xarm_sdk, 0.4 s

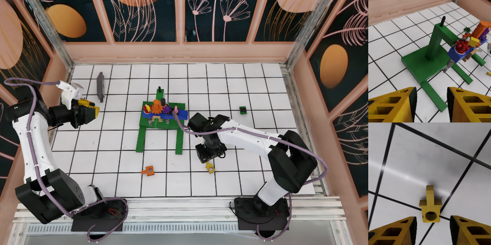R 186 -113 68, 0 1 -100, 42 -91 0, 33. L 281 290 283, 54 -70 -47, -68 -69 25, 29. Camera -167 -5 967, 49 -1 -87, -1 -100 1
right.set_servo_cartesian([186.2, -113.3, 67.7, -179.7, -0.2, 25.0])
right.set_gripper_position(298)
left.set_servo_cartesian([280.7, 289.8, 282.6, 152.0, -57.9, -20.2])
left.set_gripper_position(261)

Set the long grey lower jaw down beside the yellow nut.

right.set_servo_cartesian([183.9, -110.0, 33.9, -179.7, -0.8, 26.1])
right.set_gripper_position(366)
left.set_servo_cartesian([280.8, 289.8, 282.6, 152.0, -58.0, -20.3])
left.set_gripper_position(267)
